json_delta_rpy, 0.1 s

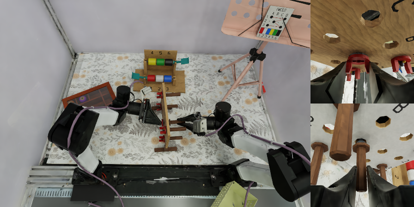R 215 -67 138, 4 99 -16, 81 7 59, 15. L 221 28 135, -12 -98 -13, -57 -4 82, 37. Camera -125 44 896, 50 0 -87, 1 -100 1

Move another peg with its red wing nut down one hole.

{"right": {"position": {"x": 0.3, "y": 0.0, "z": 2.4}, "rotation": {"roll": -0.3, "pitch": -0.7, "yaw": 0.1}, "grip": 0.00}, "left": {"position": {"x": -0.9, "y": -0.5, "z": -0.1}, "grip": 0.25}}
